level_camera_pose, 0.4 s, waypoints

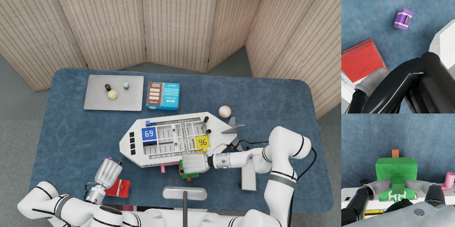R 97 1185 253, -7 100 -1, -99 -7 -12, 17, tips 3 100 118, -8 118 144, -14 80 85, -30 80 74, -46 82 67. L -228 1203 249, 13 97 22, 49 -26 83, 34, tips 9 94 125, 27 125 145, 22 86 74, 40 82 70, 57 84 61. Camera 1337, 1 92 40, 100 -1 0
R524796313493600499401493488017t500500500i500500500m500500500r500500500l500500500 L443801312513597522549474583034t500500500i500500500m500500500r500500500l500500500

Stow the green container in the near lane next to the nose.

R524796316492600498401492487000 L443801312513597522549474583040t500501499i500499500
